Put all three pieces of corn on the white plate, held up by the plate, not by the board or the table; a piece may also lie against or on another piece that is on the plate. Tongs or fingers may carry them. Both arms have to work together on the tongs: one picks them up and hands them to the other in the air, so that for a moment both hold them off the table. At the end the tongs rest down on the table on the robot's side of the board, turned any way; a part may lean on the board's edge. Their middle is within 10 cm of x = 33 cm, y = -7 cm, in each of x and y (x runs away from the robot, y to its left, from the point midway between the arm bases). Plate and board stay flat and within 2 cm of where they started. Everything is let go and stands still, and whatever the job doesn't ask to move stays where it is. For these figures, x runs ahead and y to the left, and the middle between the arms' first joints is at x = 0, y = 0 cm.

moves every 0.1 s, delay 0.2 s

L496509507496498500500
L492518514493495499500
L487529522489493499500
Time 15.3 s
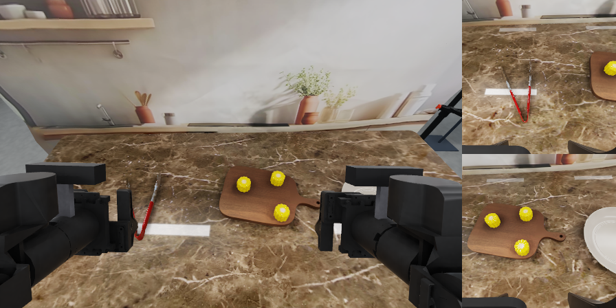C547 R552605293501567574600501498075 L443604294501566575600502497075

L484538525485491498500
L483536523486490498500
L484534522487490498500
L485534520487490498500
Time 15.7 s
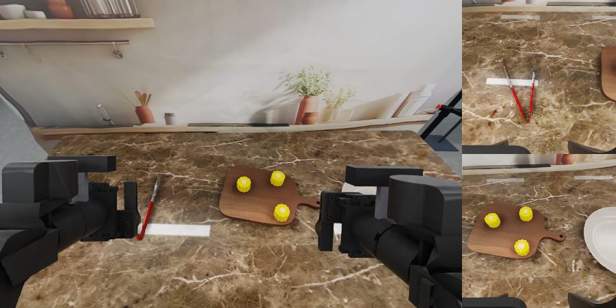C547 R552605293501567574600501498075 L440612301498573568600501502075

L486534517488491498500
L487539515487491499500
L488541511487492499500
L489539511489493499500
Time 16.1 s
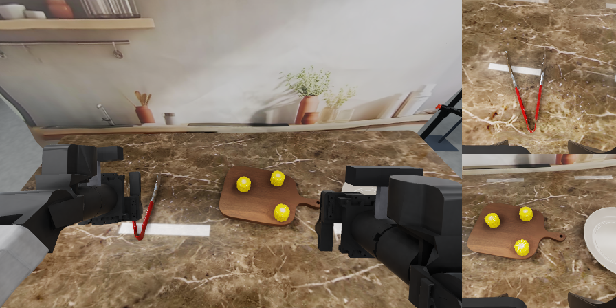C547 R552605293501567574600501498075 L436622310494581559599500511075

L491529506492494499500
L493525504494495499500
L495521505497496500500
L496521506498497500500
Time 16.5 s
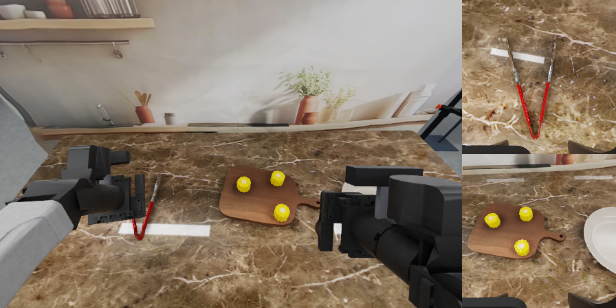C547 R552605293501567574600501498075 L434632312492586551599500515075

L496522506498497500500
L496523503497497500500
L496524500496497500500
L496525498495498500500
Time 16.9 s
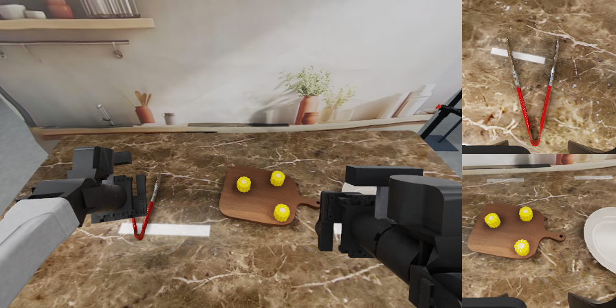C547 R552605293501567574600501498075 L433634315491585552599500516075

L496525497495498500500
L496526496495498500500
L497524495495498500500
L497521495495498500500
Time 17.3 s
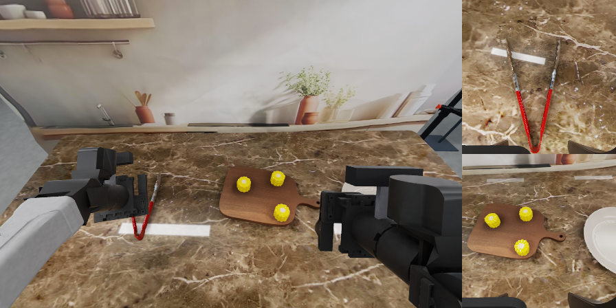C547 R552605293501567574600501498075 L433636316491585552599500517075

L497518495495498500500
L497517494495498500500
L497516494495498500500
L497516494496498500500
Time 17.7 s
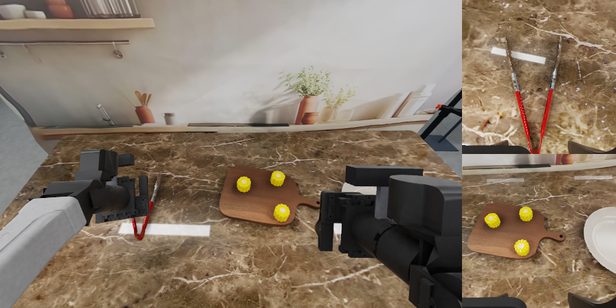C547 R552605293501567574600501498075 L433638317491585551599500517075

L497516494496498500500
L498516494495498500500
L498516493495498500500
L498516493495498499500
L498516493495498499500
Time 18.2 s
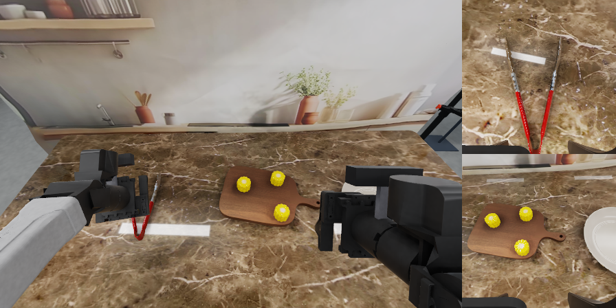C547 R552605293501567574600501498075 L432638317491585552599500517075

L498516493495498499500
L498516493495498499500
L499516493495498499500
L499515493495499500500
L500511494496499500500
L500506496
L500505496
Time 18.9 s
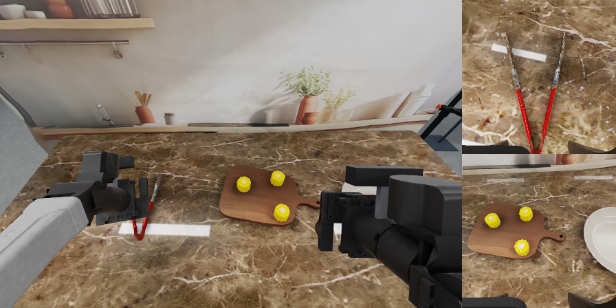C547 R552605293501567574600501498075 L432641316491586549598500518075

L500505496
L500505496
L500505496
L500505496
L500505496
L500503496
L500501497
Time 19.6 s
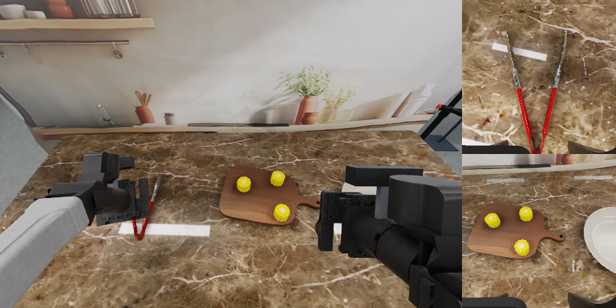C547 R552605293501567574600501498075 L432642316490587549598500519075

L500500498
hold
L499510500
L496521501500499500500
L495531503
L494535508
